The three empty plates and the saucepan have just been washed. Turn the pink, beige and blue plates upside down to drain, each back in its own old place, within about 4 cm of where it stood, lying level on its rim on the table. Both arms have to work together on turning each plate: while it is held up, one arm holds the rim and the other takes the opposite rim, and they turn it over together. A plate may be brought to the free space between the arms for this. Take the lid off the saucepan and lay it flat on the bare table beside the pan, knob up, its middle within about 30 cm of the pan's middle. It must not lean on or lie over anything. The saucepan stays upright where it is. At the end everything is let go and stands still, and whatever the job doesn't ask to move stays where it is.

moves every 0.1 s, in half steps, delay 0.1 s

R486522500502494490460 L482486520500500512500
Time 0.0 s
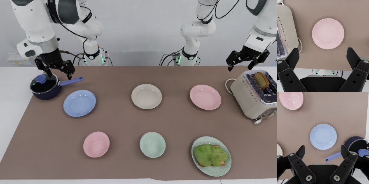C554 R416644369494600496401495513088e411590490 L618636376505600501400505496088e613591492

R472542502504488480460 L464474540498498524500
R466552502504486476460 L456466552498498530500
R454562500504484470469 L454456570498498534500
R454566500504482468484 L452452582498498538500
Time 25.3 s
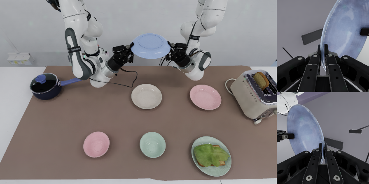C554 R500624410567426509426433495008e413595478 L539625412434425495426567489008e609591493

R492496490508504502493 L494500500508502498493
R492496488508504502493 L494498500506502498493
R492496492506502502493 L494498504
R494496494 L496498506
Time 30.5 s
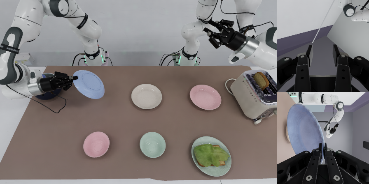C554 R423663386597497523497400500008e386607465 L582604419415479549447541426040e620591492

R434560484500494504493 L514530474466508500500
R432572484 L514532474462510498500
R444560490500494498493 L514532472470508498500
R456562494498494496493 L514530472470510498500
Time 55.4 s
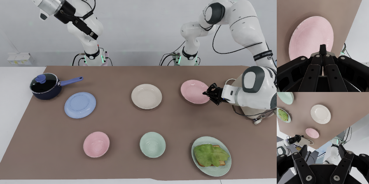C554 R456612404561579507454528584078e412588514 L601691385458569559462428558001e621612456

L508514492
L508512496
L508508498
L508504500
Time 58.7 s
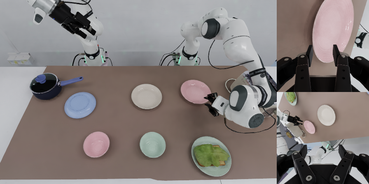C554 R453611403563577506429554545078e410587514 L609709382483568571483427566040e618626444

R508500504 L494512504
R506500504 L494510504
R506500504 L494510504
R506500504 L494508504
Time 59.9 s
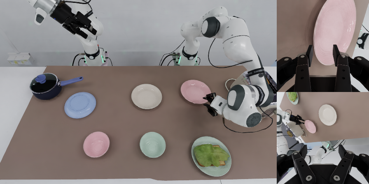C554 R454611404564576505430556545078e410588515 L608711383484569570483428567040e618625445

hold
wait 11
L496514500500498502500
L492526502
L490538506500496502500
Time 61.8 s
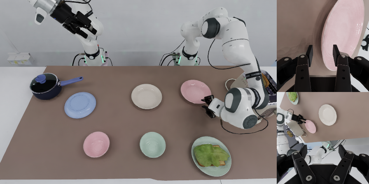C554 R454611404564576505430556545078e410588516 L607718384483569570483428567040e618626444

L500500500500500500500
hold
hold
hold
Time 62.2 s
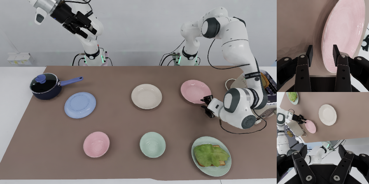C554 R454611404564576506430556545078e410588516 L607718384483569570483428567040e618625444

L498498506
L496494512
L494496520
L492496526
L490496532
L492496530
L492496532500498502500
L492496534
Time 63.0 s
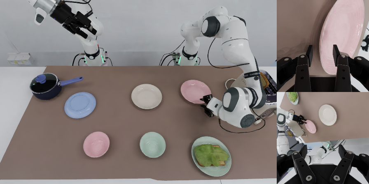C554 R454611404564576505430556545078e410588516 L606718386483569570483428567040e618624445

L490496536
L490496534
L490496530
L492496524
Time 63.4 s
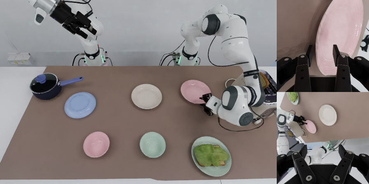C554 R454611404564576505430556545078e410588515 L606718388483569570483428567040e618622447

L492496520
L492496516
L492496516
L494496514
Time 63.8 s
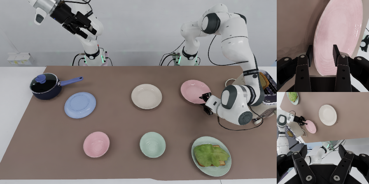C554 R454611404564576505430556545078e410588515 L606718390483569570483428567040e618620448

L494496510
L494496506
L496496502
L496496498
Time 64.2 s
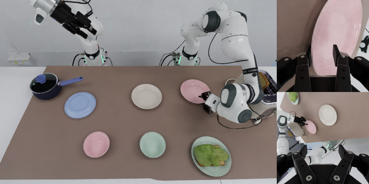C554 R454611404564576505430556545078e410588515 L605718391482569570483428567040e618619449

L498496496
L500496496
L500496496
L500496496
L500498496
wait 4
L500500498500500500460
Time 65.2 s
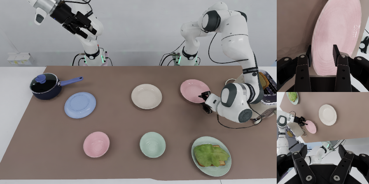C554 R454611404564576506430556545078e410588515 L605718391482569570483428567040e618619449

L500500498500500500460
L500500498500500500461
L500500500500500500477
L500500500500500500492
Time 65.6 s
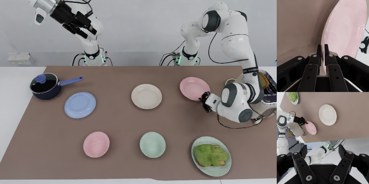C554 R454611404564576506430556545078e410588515 L605718391482569570483428567008e618619449

L502500500500500500493
L500500500500500500493
L502500500500500500493
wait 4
L500480500
L498458500
L488432504500486498493
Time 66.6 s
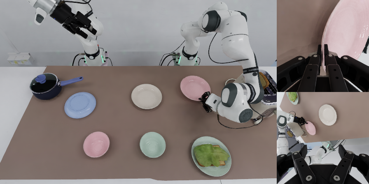C554 R454611404564576506430556545078e410588515 L605717391481569570483428567007e618618450

L478410510500470498493
L480422512500470496493
L472424520500464494493
L458430530502460494493
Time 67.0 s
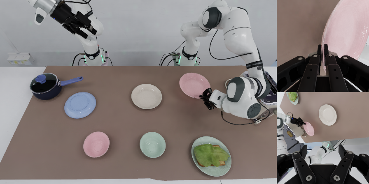C554 R454611404564576506430556545078e410588515 L602705389473570566476429566007e618614454

L454442536504462494493
L444444542502460494493
L438448544502458494493
L442458542500462494493
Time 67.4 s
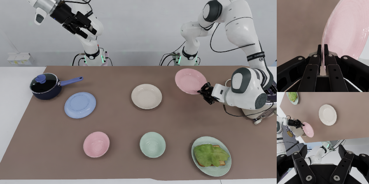C554 R454611404564576506430556545078e410588515 L594695392461569561465428560007e618608460

L438458544500460492493
L432458546500456492493
L434464544500460492493
L430462546500460492493
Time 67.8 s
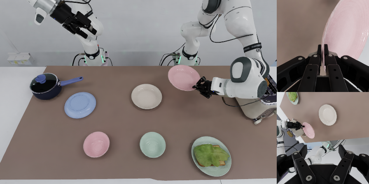C554 R454611404564576506430556545078e410588515 L585688395451569552454428552007e616601470

L426460548500458492493
L434466544500460492493
R528510502494494498500 L434466546500460492493
R556520502488488498500 L432466546502458492493
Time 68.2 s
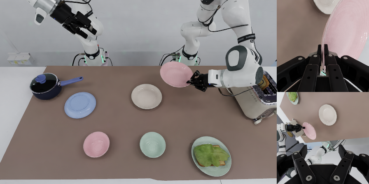C554 R454611404564576506430556545078e411588515 L575681398443570543445429544007e614595481

R574526504484484496500 L434468544502460492493
R588536505480480494500 L432466546502458492493
R594542509478478492500 L430464546500456492493
R586540511478480492500 L436466544500458492493
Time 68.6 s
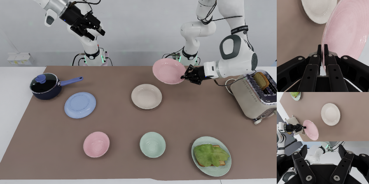C554 R466614404564576506426559533078e412588515 L565674401436570532438429532007e612591493

R586542513478480492500 L436466546500458492493
R586540517478480492500 L436464546500456494493
R582538516478482494500 L440466542500458494493
R582544518478482494500 L444460540502458494493
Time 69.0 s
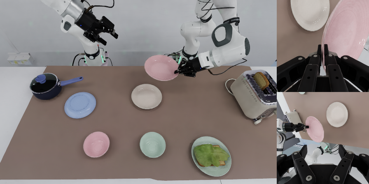C554 R481620404565576506425563518078e413588516 L553666405432571518432430519007e610589508

R582550518478480494500 L446454538502456494493
R574550518478482492500 L452456534500458494493
R572558516478482492500 L458448532500458494493
R570564514478480492500 L464442530500456494493
